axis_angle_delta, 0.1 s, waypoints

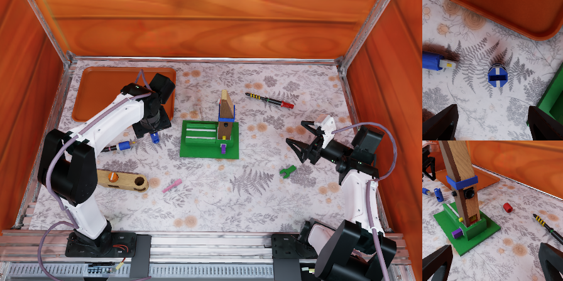R 288 -266 212, 65 72 -25, 74 -67 0, 77. L 347 178 123, 26 11 -96, 41 -91 0, 58. Camera -146 5 957, 48 -2 -88, 0 -100 3

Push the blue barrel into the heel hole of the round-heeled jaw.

right position: 0.0 0.1 0.0; rotation: -0.36 -0.61 0.71 0.2; gripper: 7.8
left position: 0.5 0.0 -0.1; rotation: -0.25 0.89 -0.39 1.6; gripper: 5.8
